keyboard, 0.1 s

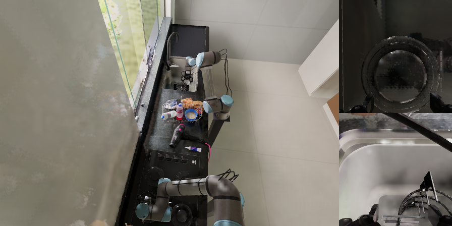R 206 1461 1435, -8 79 -61, -99 0 13, 81. L -147 1344 83, 0 100 0, 99 0 -14, 87. Camera 1640, 0 82 57, 100 0 0

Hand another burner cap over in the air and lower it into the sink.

L> f5 x1
